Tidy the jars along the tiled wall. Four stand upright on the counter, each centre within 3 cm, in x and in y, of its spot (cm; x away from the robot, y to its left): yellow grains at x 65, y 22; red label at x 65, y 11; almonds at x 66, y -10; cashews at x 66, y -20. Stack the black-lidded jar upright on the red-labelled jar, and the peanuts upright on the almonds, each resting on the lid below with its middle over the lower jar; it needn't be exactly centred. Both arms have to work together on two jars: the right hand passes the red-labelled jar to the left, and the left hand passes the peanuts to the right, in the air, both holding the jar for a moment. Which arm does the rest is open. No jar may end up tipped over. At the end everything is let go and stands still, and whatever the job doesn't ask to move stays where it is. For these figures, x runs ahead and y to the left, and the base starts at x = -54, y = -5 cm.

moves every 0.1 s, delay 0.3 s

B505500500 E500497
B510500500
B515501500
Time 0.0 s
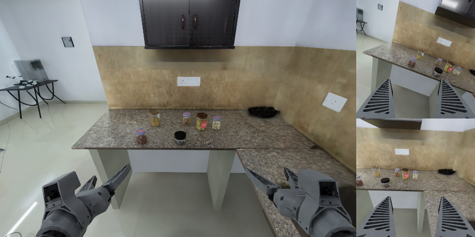C529 R576601336504534594600496497119e549563174 L443603338500535594594469512118e458563174 E500530

B519501500
B521501500
B521501500
B522502500
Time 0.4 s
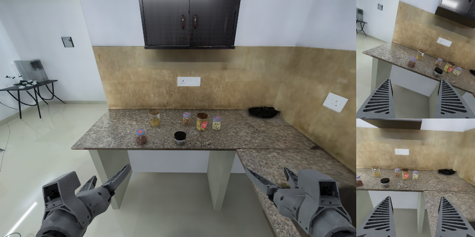C529 R576601337504534594600496497119e549563175 L443603339500535594594469512118e458563175 E500530

B522502500
B522502500
B522502500
B522502500
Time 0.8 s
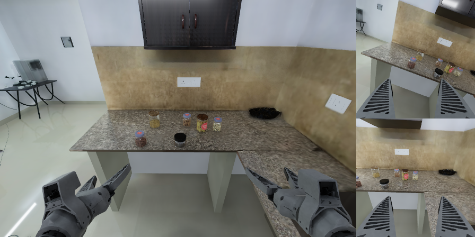C530 R575603336503534594600496498119e551565173 L442605336498535593594469513118e459565172 E500530

B521502500
B521502500
B521502500
B522502499
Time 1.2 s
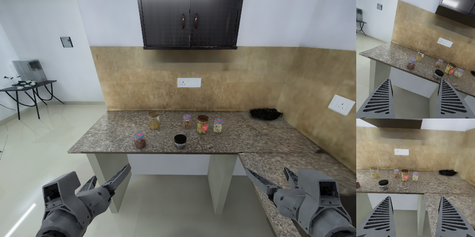C530 R578596336503534594600496498119e554559174 L445598336498535593594469513118e462558173 E500530

B522502499
B522502500
B522502500
B522502500
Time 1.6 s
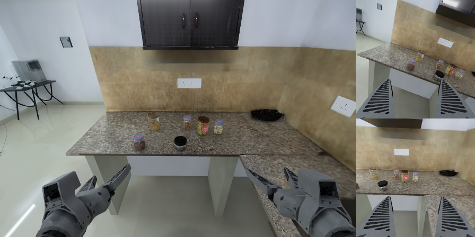C530 R577603338503534594600496498119e552565176 L443605338499535594594469513118e460565175 E500530

B522502500
B522502500
B521502500
B521502500
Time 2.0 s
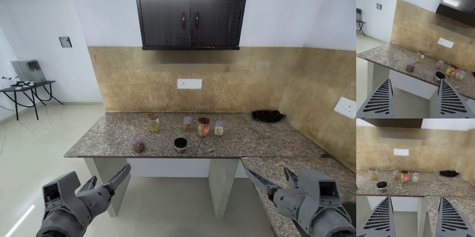C529 R575601339503534594600496498119e550564176 L441603339499535593594469513118e458563176 E500530

B521502500
B522502500
B522502500
B522502500
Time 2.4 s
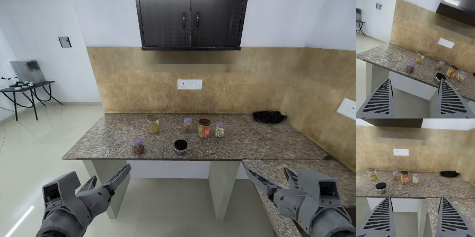C530 R575603333504534594600496497119e548565171 L441604335500535594594469512118e456565171 E500530

B522502500
B522502500
B522502500
B522502499
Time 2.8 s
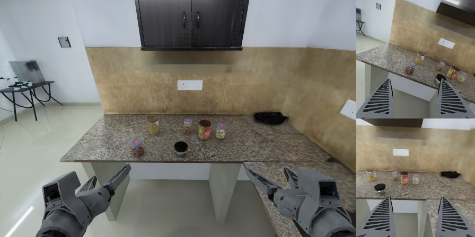C530 R579600339504534594600496497119e553562176 L446601339499535594594469513118e462562176 E500530

B522502499
B521502500
B521502500
B521502500
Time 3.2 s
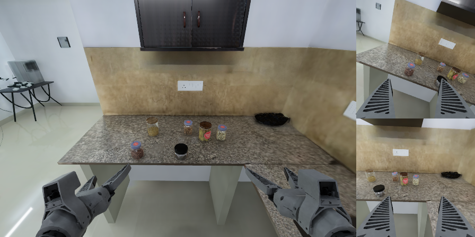C530 R574602342504534594600496497119e548564180 L441604343499535594594469513118e457564179 E500530

B521502500
B522503500
B522503500
B522502500
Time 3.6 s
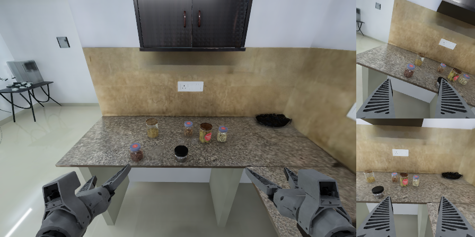C530 R575601338503534594600496499119e552563176 L442603337498535593594469514118e460563174 E500530

B522502500
B522502500
B522502500
B522502499
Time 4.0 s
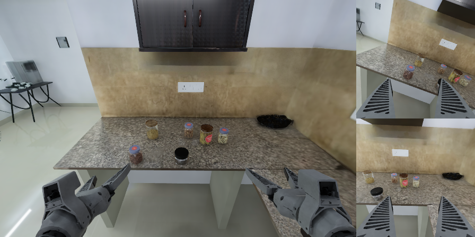C530 R575597336506534594600496495119e546559174 L442599339501535594594469511118e454559176 E500530

B522502499
B521502500
B521502500
B521502500
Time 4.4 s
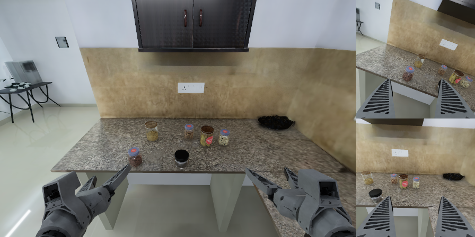C531 R579603334504534594600496497119e553565171 L445604335499535594594469513118e462564171 E500530

B521502500
B522502500
B522502500
B522502500
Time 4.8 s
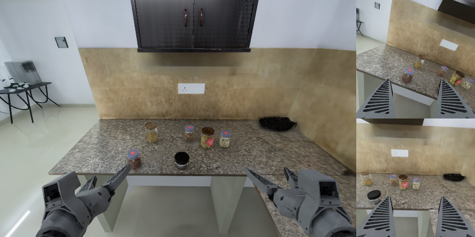C530 R576606340505534594600496497119e549568178 L443608342500535594594469512118e458568178 E500530

B522502500
B522502500
B522502500
B522502500
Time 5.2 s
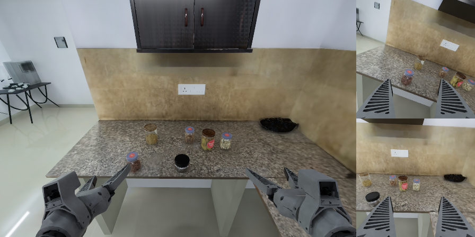C529 R576600339503534594600496498119e551562177 L442602339499535594594469513118e459562176 E500530

B522502500
B522502499
B521502499
B521503500
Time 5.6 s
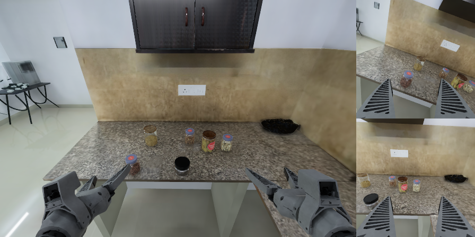C529 R571602338504534594600496497119e545565176 L438604339499535594594469513118e453564175 E500530

B521503500
B522503500
B522502500
B522502500
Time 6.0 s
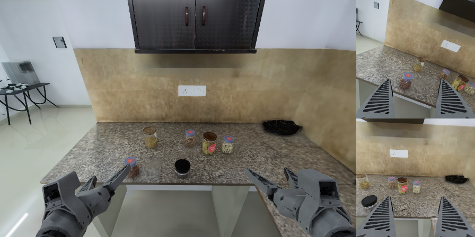C530 R573603336503534594600496498119e548565174 L440605336499535594594469513118e457565173 E500530

B522502500
B522502500
B522502500
B522502499
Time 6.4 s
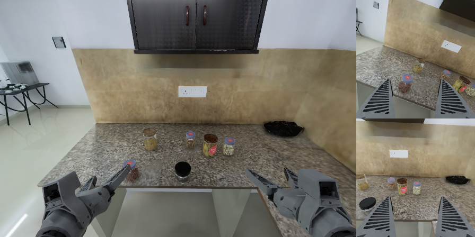C530 R575600338504534594600496497119e549563176 L442602339499535594594469513118e458562176 E500530

B522502499
B521502500
B521502500
B521502500
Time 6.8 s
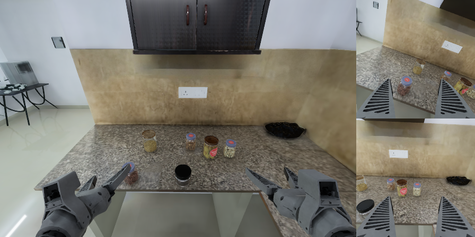C530 R574605338503534594600496498119e549567175 L440606338499535594594469513118e457566174 E500530

B521502500
B522502499
B522502499
B522502500
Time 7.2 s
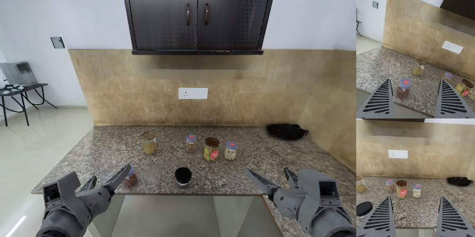C530 R575601337504534594600496497119e548563175 L442602339500535594594469512118e457563175 E500530

B522502500
B522502500
B522502500
B522502500
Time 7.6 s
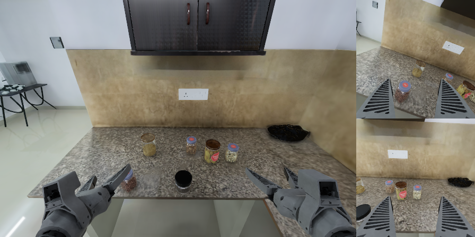C530 R576600339503534594600496498119e551562176 L442602338498535593594469513118e460562175 E500530

B521502499
B521502499
B521502500
B522502500
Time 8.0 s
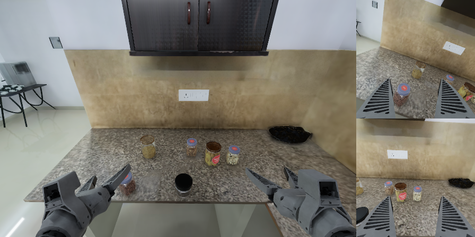C530 R574607338504534594600496498119e548569176 L440609339499535594594469513118e457569175 E500530

B522502500
B522502500
B522502500
B522502499
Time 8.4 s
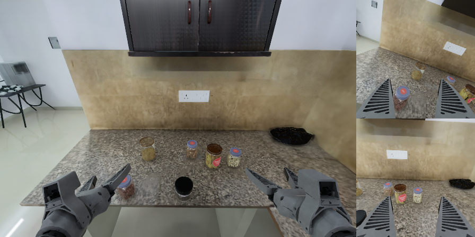C529 R575602340504534594600496498119e550564177 L442603340499535594594469513118e458563177 E500530

B522502499
B522502500
B521503500
B521503500
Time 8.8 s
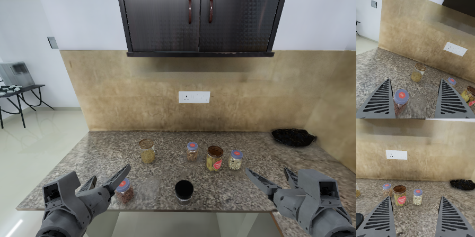C529 R576602339503534594600496498119e551564176 L443603339499535594594469513118e460564175 E500530

B521502500
B522502500
B522502500
B522502499
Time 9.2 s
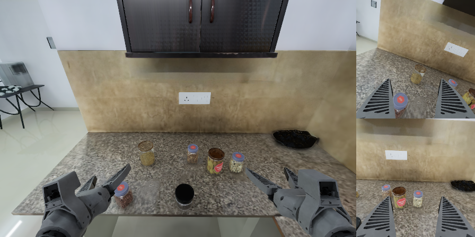C530 R576605338504534594600496497119e549567176 L442607339499535594594469512118e458567176 E500530

B522502499
B522502500
B522502500
B522502500
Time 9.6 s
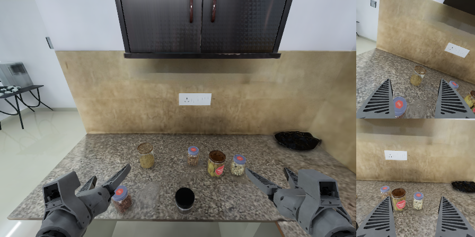C530 R576602339504534594600496497119e550564176 L443603339499535594594469513118e459564176 E500530

B521502500
B521502500
B521502499
B521502499
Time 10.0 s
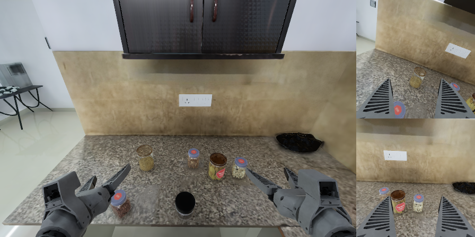C530 R576603337504534594600496497119e549566174 L443605338500535594594469512118e458565175 E500530

B522502500
B522502500
B522502499
B522502499
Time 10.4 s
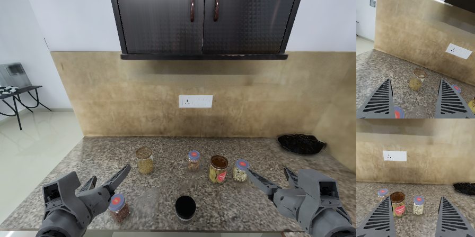C530 R577602336504534594600496497119e551564173 L443604336499535594594469513118e460564173 E500530

B522502500
B517502500
B512502500
B507502500
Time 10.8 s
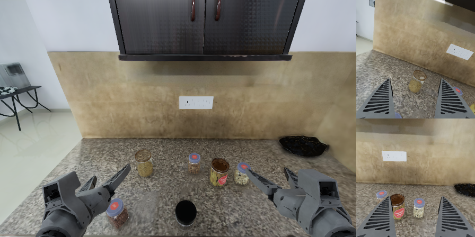C530 R576600340503534594600496498119e551562177 L443601340499535594594469513118e460562176 E500530

hold
hold
hold
hold
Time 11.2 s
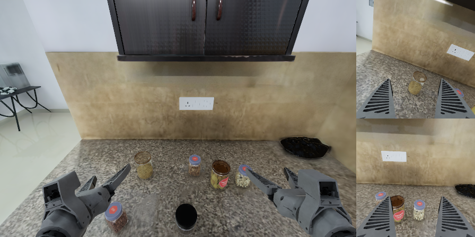C530 R575602337504534594600496497119e549564175 L442603339500535594594469512118e457564175 E500530

R502509504499500500492 L502508507499501501500
R504519508499499500492 L504515514499502503500
R508536515496498501500 L508530527497505507500e461540525
R510547521494497501500 L512540537495508510500e450550538
R511554526493496501500 L516544544494512513500
R511556529493495501500 L513545547494513515500
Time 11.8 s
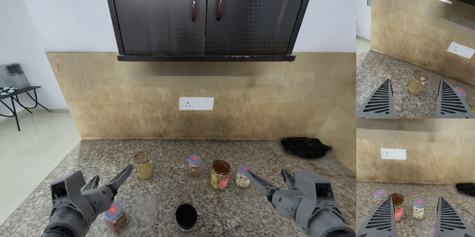C530 R577608339503536593600496498111e550569178 L443608343500537593595472511118e453570180 E500530

R512554529493496501500 L512543547495511514500
R512551527494497501500 L511541545495510512500
R509538521496498501500 L507531534497507508500
R507525515 L504520525499504505500
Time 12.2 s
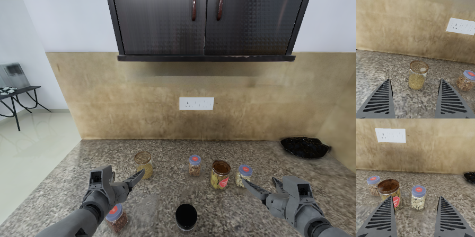C530 R581631348498546589600498504111e557585191 L449627359507546589599490498118e436588198 E500530

R504512508 L502509513500501503500
R501502504e506502503 L500501506
R499499502e506500501 L499499502
L499499502
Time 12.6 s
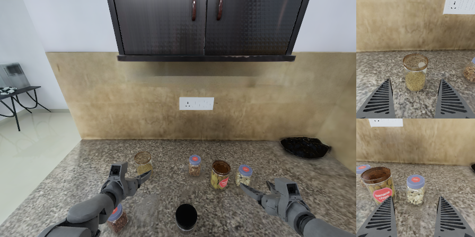C530 R585645355495550586600499506111e563593201 L452640370509550586599499490118e429596214 E500530

R498500500 L499499502
hold
hold
hold
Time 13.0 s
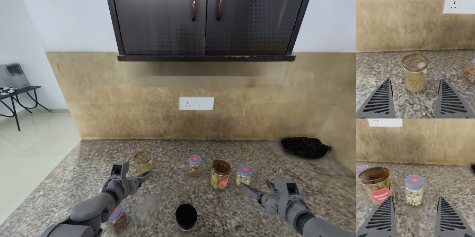C530 R585645356495550587600499506111e564594202 L452640371509550586599500490118e429597215 E500530

hold
hold
hold
R499505508 L501505508
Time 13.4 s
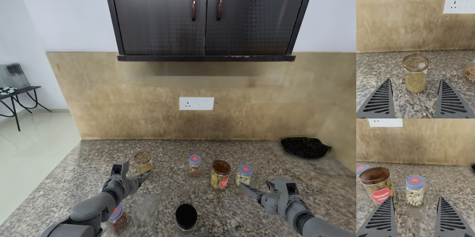C530 R585645356495550587600499506111e564594202 L452640371509550586599501490118e429597216 E500530

R499509516 L501509516
R499514530 L502515528
R499519539 L503519537
R500516537 L502516536
R501510532 L502512530
R501507524501499499492 L502508522500500500492
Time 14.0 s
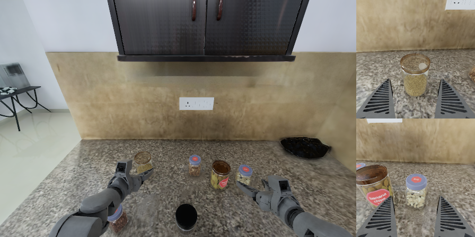C530 R583653365494551586600500506111e565598209 L454647381509550586599500490118e430600224 E500530

R501504518501499499492 L501506516500500500492
R501501510500500499484 L500503508500500500484
R501499505500500500484 L500501503500500500484
R502500502500500500484 L500500501500500500484
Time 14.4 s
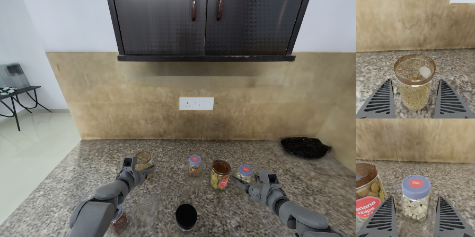C530 R583657374494550586600500507103e565601218 L454651390509550586599501490110e430602233 E500530

R502500501500500500484 L500500500500500500484
R502499501500500499484 L500500500500500500484
R503499502500500499484 L500500500500500500492
R501487505500500500492 L499488503500500500492
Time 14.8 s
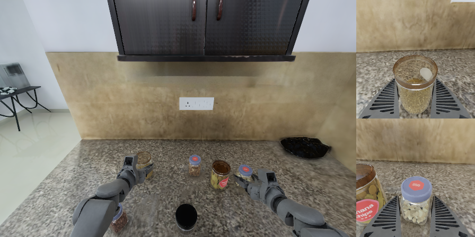C530 R583657375494550586600500507078e566602220 L454651391508550586599501490090e430603235 E500530

R499475507500501500492 L499475507500500500492
R497467509501500500492 L498468509
R497467509 L498467509
R499480506 L499480506
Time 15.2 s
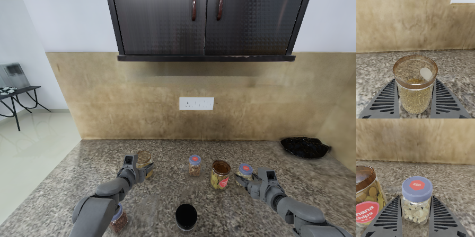C530 R583654375494551586600500507074e566602221 L454648391508550586599501490090e430603236 E500530

R500492503 L501492503
hold
R501498501
hold
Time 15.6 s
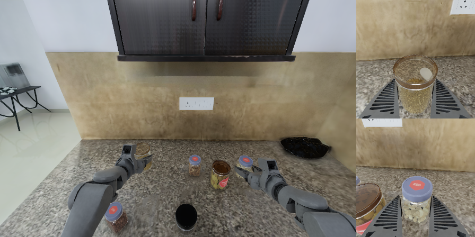C530 R581645378494550586600500507074e567603223 L453638394508550586599502490090e430603240 E500530

hold
hold
hold
hold
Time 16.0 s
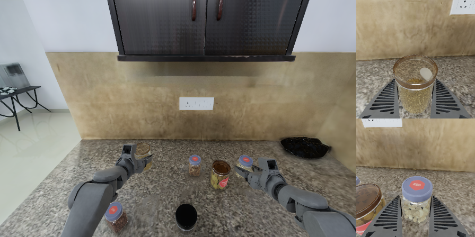C530 R582644378494550586600500507074e567603224 L454638394508550586599501490090e430603240 E500530

R502499509 L498501509
R504498519 L496501519
R499498536500498500490 L492502536500498500490
R493498549500496500490 L489501549
R482497556500495500490 L488500558501496500490
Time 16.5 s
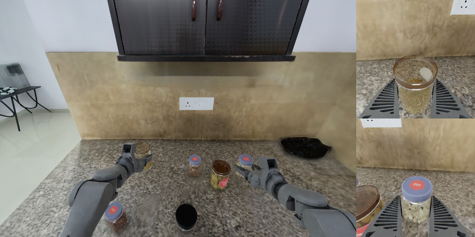C530 R582644380494550586600500507074e567604227 L453639396508550586599501490090e430603243 E500530

R477497558501495500490 L488497562501496500490
R472498556501495500490 L488498563501496500490
R469497555501495499490 L486499564502496501490
R466497554501494499490 L489504557502498501490
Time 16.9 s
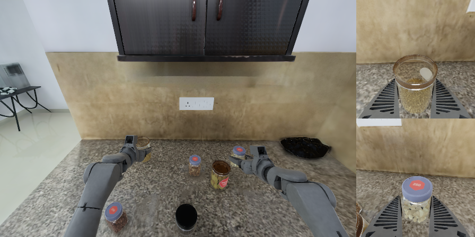C530 R578645401489551585599500513074e570605247 L449642418505552586600500494090e431601262 E500530

R466497554502495500490 L490508550
R466500553502495500490 L493512533
R464501552501496500490 L495512521
R469505547 L498512510
